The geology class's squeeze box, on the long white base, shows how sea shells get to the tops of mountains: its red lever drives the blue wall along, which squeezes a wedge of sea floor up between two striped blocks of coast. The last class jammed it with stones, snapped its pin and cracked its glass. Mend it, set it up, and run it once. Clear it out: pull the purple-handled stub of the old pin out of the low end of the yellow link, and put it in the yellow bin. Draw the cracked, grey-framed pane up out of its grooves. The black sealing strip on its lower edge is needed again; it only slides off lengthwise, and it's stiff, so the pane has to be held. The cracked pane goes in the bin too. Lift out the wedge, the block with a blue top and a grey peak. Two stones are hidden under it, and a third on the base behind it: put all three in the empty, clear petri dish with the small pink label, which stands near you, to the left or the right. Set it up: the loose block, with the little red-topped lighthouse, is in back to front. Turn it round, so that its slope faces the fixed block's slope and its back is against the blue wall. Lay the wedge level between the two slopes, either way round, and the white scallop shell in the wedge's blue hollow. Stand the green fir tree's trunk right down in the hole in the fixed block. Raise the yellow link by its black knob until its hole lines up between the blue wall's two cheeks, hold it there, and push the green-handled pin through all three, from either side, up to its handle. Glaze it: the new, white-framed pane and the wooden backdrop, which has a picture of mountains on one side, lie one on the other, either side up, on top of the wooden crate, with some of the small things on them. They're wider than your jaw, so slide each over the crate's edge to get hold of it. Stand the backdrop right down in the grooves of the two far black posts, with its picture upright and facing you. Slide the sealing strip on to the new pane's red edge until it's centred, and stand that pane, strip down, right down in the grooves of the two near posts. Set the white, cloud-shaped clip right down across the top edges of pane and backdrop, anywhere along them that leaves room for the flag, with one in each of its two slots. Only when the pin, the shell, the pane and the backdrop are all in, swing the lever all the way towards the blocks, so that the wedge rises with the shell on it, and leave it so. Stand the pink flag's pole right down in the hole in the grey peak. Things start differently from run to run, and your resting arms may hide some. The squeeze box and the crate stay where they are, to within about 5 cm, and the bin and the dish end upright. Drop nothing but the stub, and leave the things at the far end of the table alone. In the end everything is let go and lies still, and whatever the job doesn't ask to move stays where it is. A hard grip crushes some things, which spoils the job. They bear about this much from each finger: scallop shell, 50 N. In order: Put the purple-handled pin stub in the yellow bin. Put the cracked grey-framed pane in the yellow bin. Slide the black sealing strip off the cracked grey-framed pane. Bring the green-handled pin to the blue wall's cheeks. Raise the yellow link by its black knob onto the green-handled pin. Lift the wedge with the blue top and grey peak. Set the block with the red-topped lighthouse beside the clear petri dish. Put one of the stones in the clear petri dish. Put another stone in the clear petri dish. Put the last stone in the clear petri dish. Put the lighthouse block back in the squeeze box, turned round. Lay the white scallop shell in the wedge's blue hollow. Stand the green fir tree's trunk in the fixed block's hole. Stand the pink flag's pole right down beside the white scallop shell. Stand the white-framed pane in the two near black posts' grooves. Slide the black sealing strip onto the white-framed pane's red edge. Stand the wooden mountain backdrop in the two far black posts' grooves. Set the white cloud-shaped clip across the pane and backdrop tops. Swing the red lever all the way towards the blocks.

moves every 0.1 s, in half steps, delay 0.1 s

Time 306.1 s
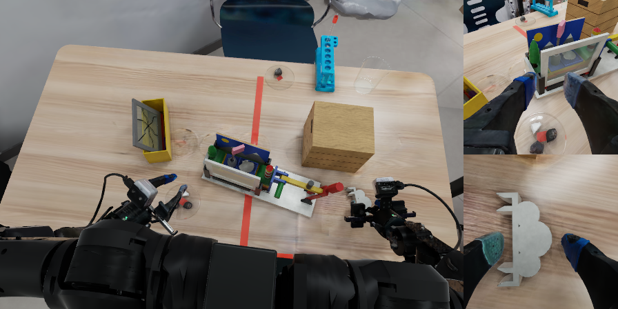C567 R588711302494581559600501508057e594624241 L475674306569523569570502429028e417614257

R499512502
R499508497496498499460
R498504495496498499460
R498502495496498499460
